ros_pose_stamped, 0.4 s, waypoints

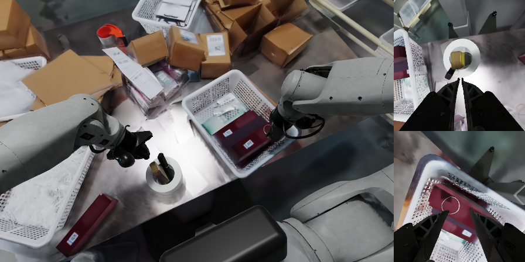R 257 -353 151, 0 0 -100, -65 76 0, 49. L 344 82 174, -21 -29 -93, 0 96 -30, 10. Camera 117 6 808, 36 -16 -92, -41 -91 0
right_pose: {position: {x: 0.2573, y: -0.3533, z: 0.1512}, orientation: {x: -0.349, y: 0.937, z: -0.001, w: 0.001}}
right_gripper: {position: 0.0494}
left_pose: {position: {x: 0.3441, y: 0.0823, z: 0.1745}, orientation: {x: -0.013, y: -0.983, z: 0.149, w: 0.103}}
left_gripper: {position: 0.0097}

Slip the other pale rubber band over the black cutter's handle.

right_pose: {position: {x: 0.2572, y: -0.3532, z: 0.1512}, orientation: {x: -0.349, y: 0.937, z: -0.001, w: 0.000}}
right_gripper: {position: 0.0502}
left_pose: {position: {x: 0.3475, y: 0.0882, z: 0.1974}, orientation: {x: -0.012, y: -0.984, z: 0.150, w: 0.100}}
left_gripper: {position: 0.0653}
